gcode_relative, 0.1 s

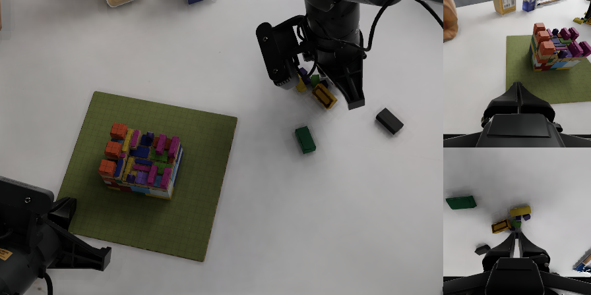R 357 -240 15, 0 -21 -98, 100 -5 1, 7. L 271 132 13, 62 -39 -68, -54 -84 0, 0. Camera 8 -3 688, 39 -9 -92, -27 -96 -2

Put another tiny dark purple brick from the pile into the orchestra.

T1 G91 G1 X0.8 Y0.4 Z6.4 A0.2 B-0.3 C0.1 S0.0
T2 G91 G1 X-0.2 Y-0.6 Z-0.2
